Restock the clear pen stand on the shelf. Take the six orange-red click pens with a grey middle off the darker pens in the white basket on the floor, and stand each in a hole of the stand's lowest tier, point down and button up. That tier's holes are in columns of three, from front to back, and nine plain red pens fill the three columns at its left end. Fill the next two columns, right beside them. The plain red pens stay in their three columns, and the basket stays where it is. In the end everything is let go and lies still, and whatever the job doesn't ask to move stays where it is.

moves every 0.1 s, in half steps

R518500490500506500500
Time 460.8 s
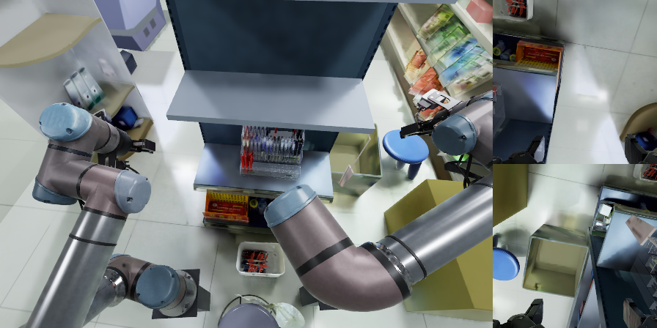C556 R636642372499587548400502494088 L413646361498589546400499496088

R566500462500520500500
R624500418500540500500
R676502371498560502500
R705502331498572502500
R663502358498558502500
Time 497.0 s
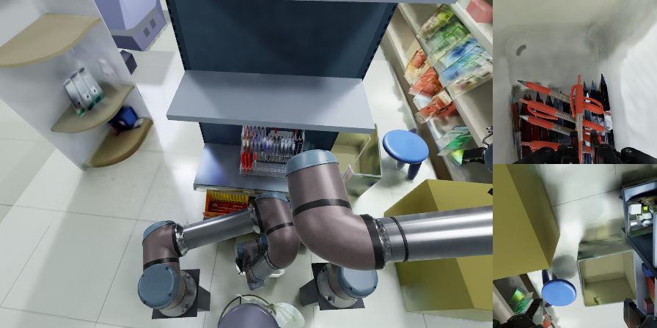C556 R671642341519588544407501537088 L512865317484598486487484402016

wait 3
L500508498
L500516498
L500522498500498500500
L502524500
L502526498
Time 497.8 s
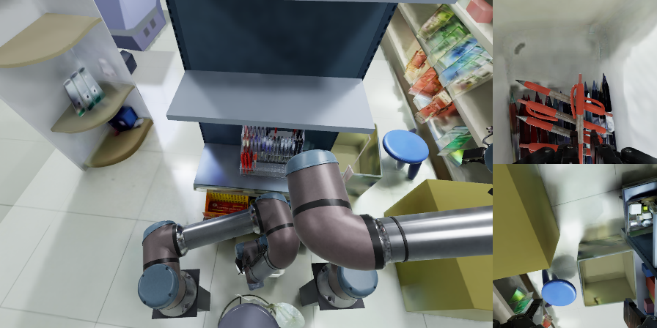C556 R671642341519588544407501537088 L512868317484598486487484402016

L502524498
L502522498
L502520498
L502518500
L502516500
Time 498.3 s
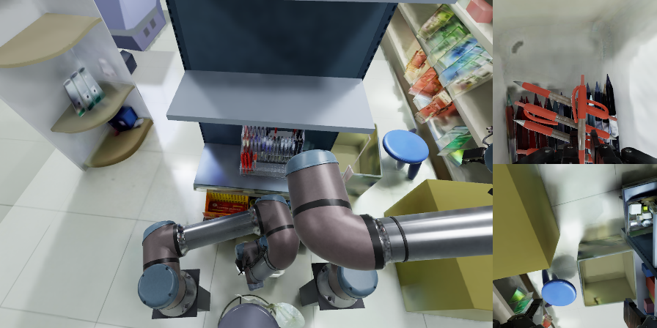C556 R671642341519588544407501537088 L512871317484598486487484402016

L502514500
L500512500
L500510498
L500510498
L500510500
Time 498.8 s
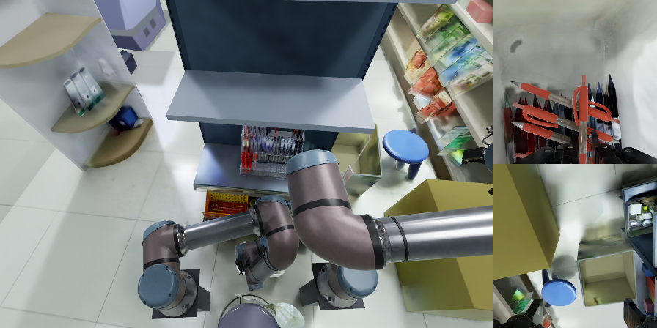C556 R671642341519588544407501537088 L511873317484598486487484402016

L502510500
L502508500
L502508500
L502508500
L500506500
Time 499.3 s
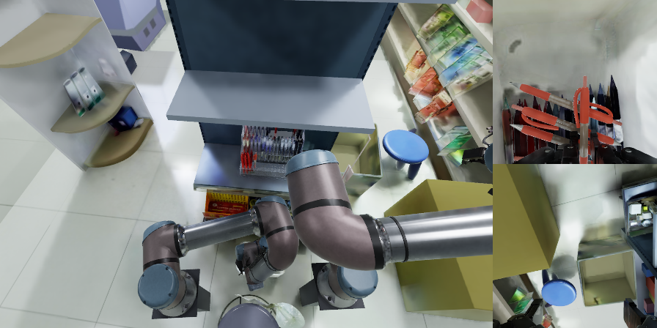C556 R671642341519588544407501537088 L512874317484598486487484402016

L500504498500500500485
L500502498500500500485
L500502498500500500485
hold
L502496500500500500492
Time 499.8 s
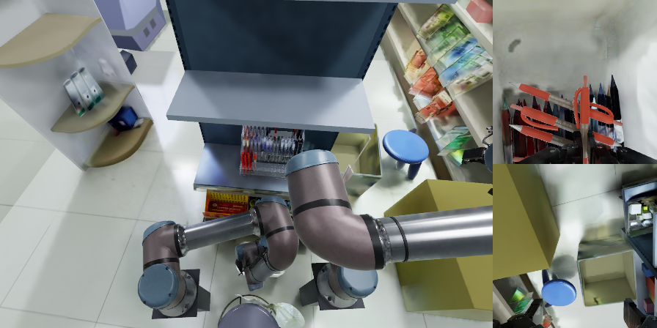C556 R671642341519588544407501537088 L512874317484598486487484402009

L502490500500500500492
L502490500500500500492
L502490500
L504492501
L504494499
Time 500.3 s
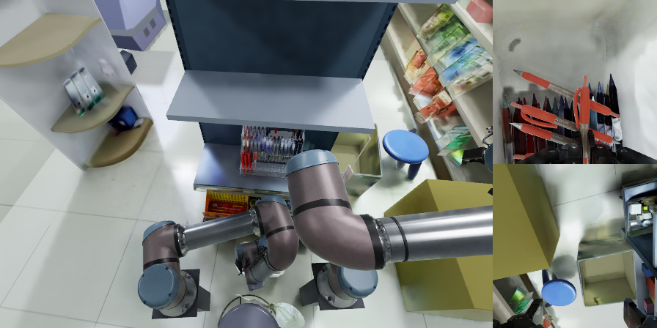C556 R671642341519588544407501537088 L511873316484598486487484402009

L504496499
hold
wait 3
L504480501
L509432502
L509372504
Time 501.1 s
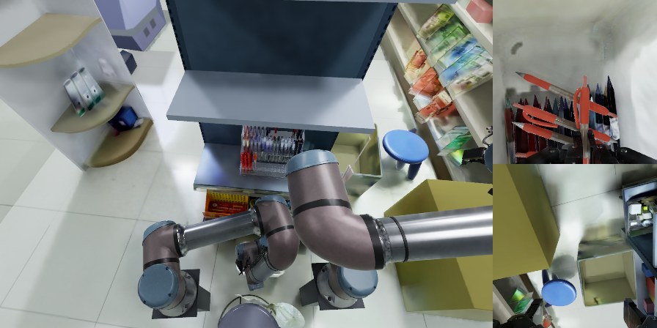C556 R671642341519588544407501537088 L512870317484598486487484402008

L505318503
L496296501
L489320498
L489370498
L489420498
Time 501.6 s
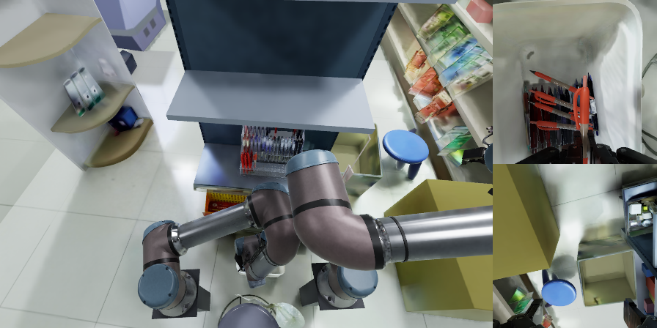C556 R671642341519588544407501537088 L512844317484598486487484402008

L494458499
L496480499
L498492500
hold
hold
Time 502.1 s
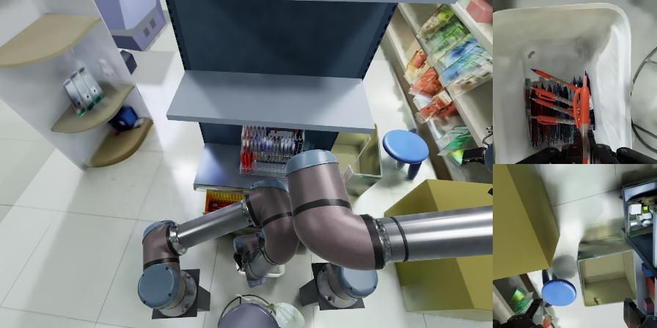C556 R671642341519588544407501537088 L512841316484598486487484402008

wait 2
L500496502502498500492
L506486511506496501492
L515468524514490499492
L526448538524482497492
L537424554534474495492
L546398566543466491492
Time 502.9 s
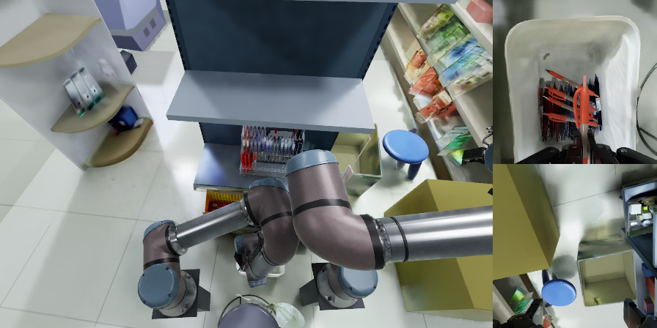C556 R671642341519588544407501537088 L514836320485599492492491401008

L554372579553460488492
L558348588558452482492
L562324596564446475493
L563302600567440468492
L559282601570436460492
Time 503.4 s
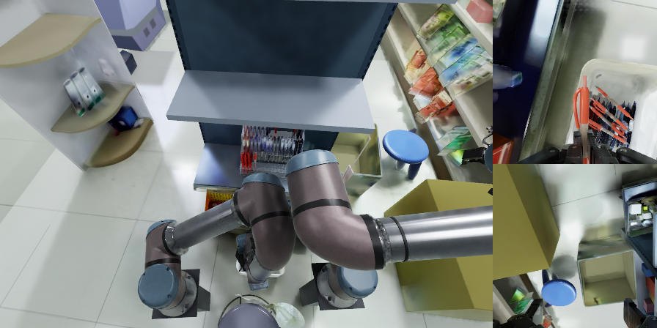C556 R671642341519588544407501537088 L523812334493597522520523405008

L552264598570432450492
L545250593568430442492
L530306569551446451492
L523300563548446446492
L514296558547448440492
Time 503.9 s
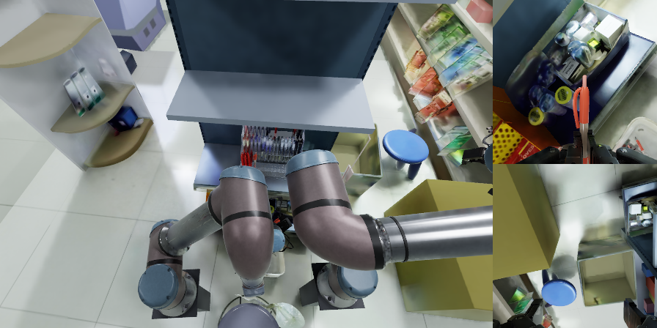C556 R671642341519588544407501537088 L529779347505586551556540427008

L505278558550444431493
L495266556548444425493
L486268552548444421492
L476278545541448420492
L471296538538454423492
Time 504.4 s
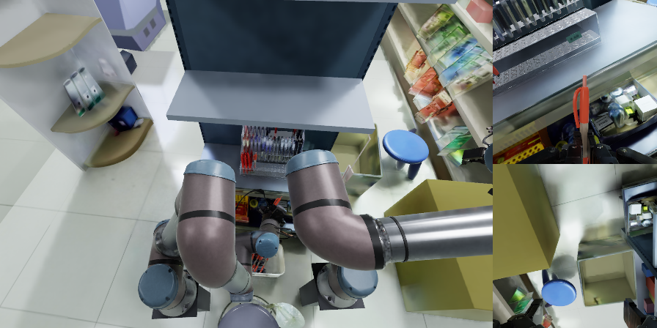C556 R671642341519588544407501537088 L529746355516566574586527457008

L467318531533460430492
L466346523526468438492
L471378518520476449492
L476412511515482462492
L485444507509490476493
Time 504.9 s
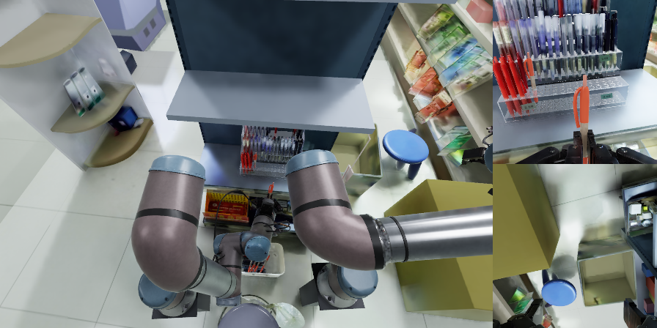C556 R671642341519588544407501537088 L525725358520550584596505473008

L491468504506494487492
L496484501503496493492
L498492500
hold
hold
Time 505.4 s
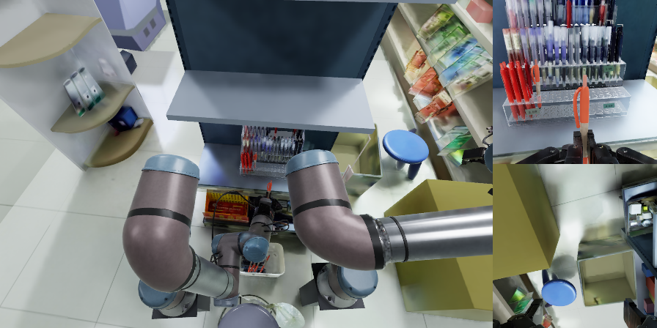C556 R671642341519588544407501537088 L523721359521547586597500476008

hold
hold
L505498503
L513492512504502497493
L523482526507502496492
L536472546513500495493
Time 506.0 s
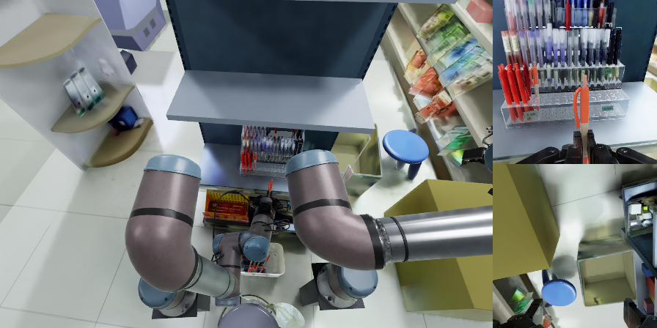C556 R671642341519588544407501537088 L525720360521546586597500476008

L541462565519500494493
L543454583526498495493
L536452601529494494493
L523454614534490495493
L502462624536486497492
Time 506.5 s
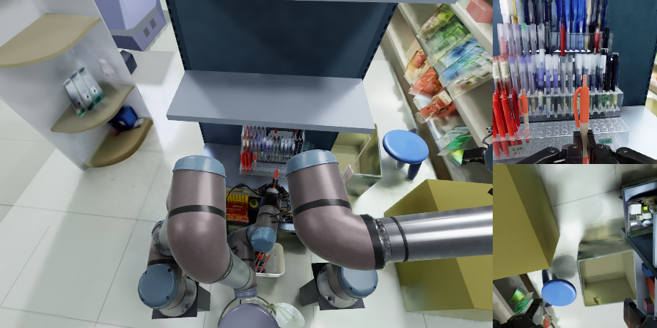C556 R671642341519588544407501537088 L531713373521534592597500477008

L480472626536482497492
L459484624536478499493
L439496616535476501493
L429508604531474502492
L424516589527476503493
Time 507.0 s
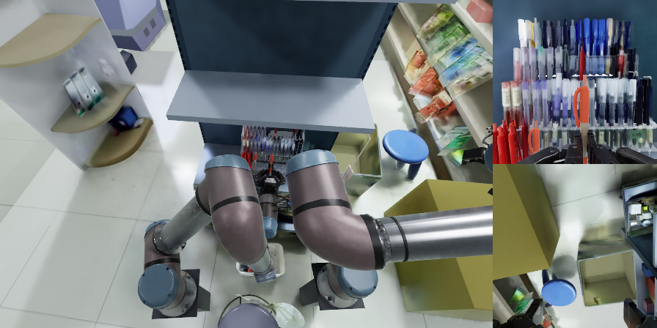C556 R671642341519588544407501537088 L526710390511516598599502488008

L428522569521478502493
L443520550517484503493
L460516532511488502493
L475512519506494501493
L485508509
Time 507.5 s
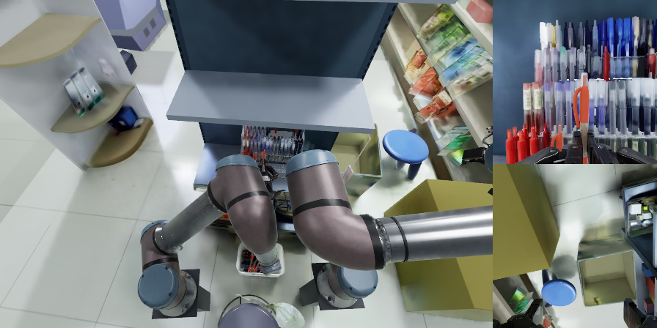C556 R671642341519588544407501537088 L518712398503508600600503496008

L493506505
L496504503
L498504500
L498502500
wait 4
L494504511
L491506524
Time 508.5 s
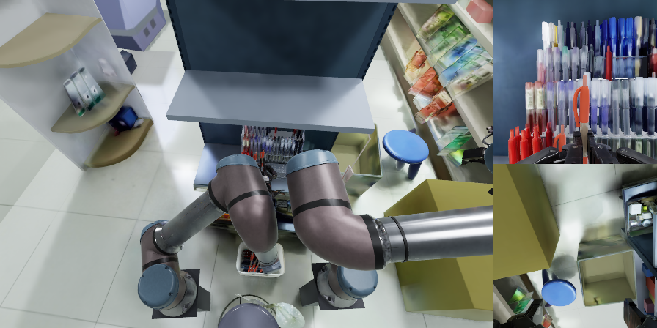C556 R671642341519588544407501537088 L517712398503507600600503497008

L493506524
L491506528
L490504531
L488504533
L488504533
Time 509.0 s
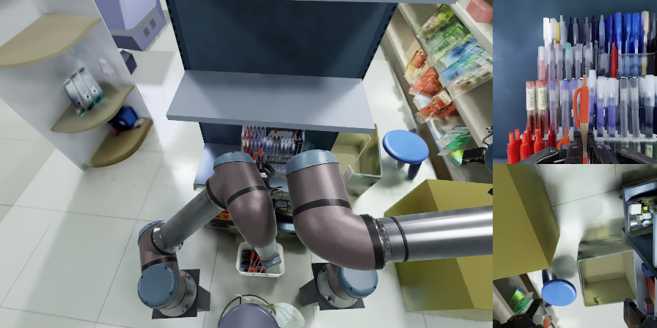C556 R671642341519588544407501537088 L516713403503508600600503497008

L490504531
L491506526
L492506522
L495508515
L496510511
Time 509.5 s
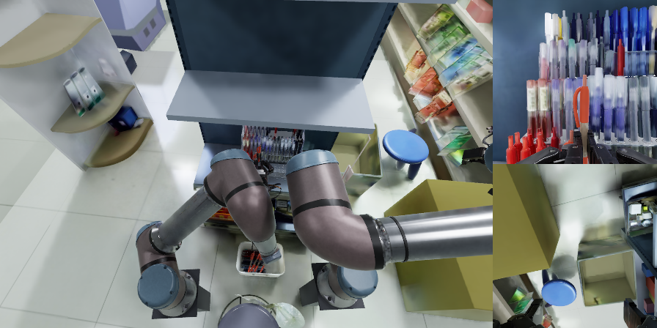C556 R671642341519588544407501537088 L514714406503508600600503497008

L499512506
L499514504
L500516502
L500518500
L500520500
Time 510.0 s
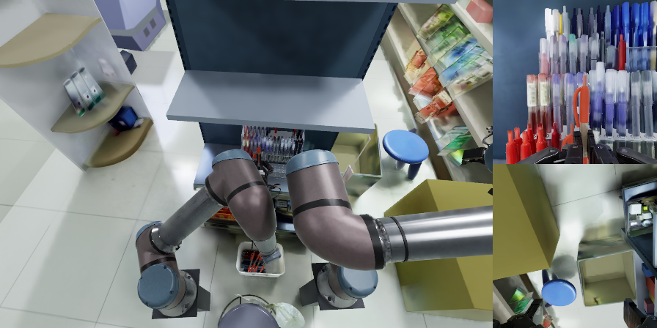C556 R671642341519588544407501537088 L514716407503508600600503497008

L500524500
L500530500
L500534502
L500538502
L500538502
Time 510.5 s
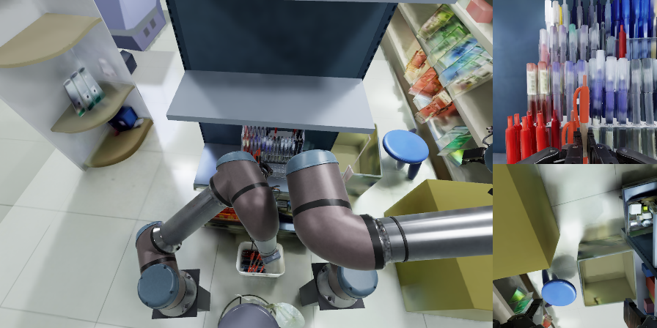C556 R671642341519588544407501537088 L514719407503508600600503497008

L500540502
L500540500
L500540500
L500534500
L500526500
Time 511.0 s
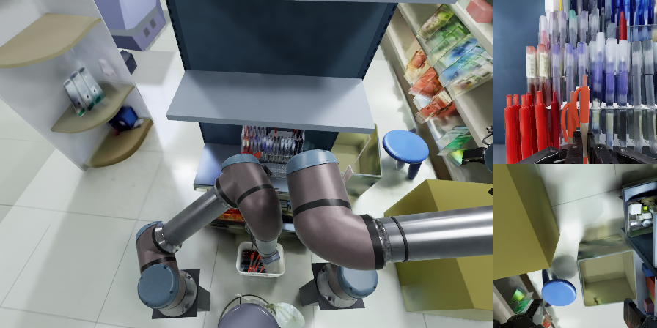C556 R671642341519588544407501537088 L514726407503508600600503497008

L502518500500500500514
L502510500500500500508
L502506500500500500508
L504504499500500500508
L503502495
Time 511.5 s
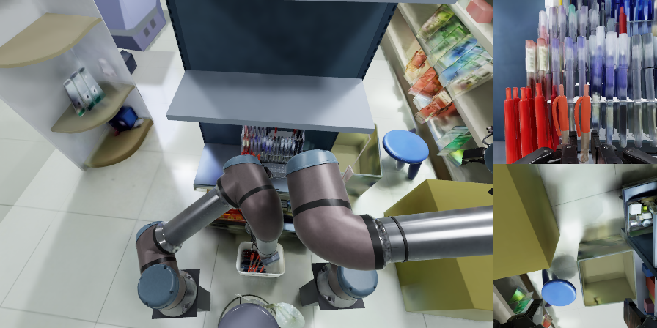C556 R671642341519588544407501537088 L514727407503508600600504497017

L504500489
L502498481
L501496475
L501496475
L503492475
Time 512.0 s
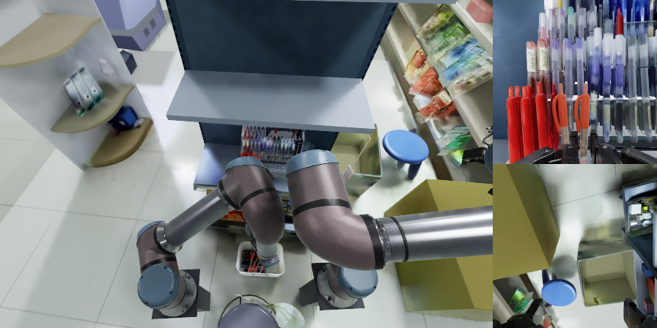C556 R671642341519588544407501537088 L514727404503508600600504497016

L504490477
L504490479
L504490481
L504486481
L506480478
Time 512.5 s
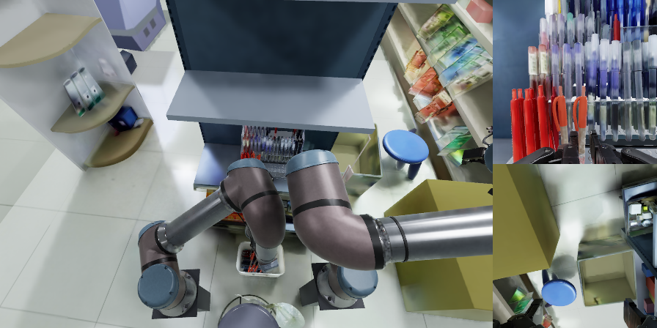C556 R671642341519588544407501537088 L514726401503508600600504497016

L506474478
L506468478
L505474485
L504480489
L503488495
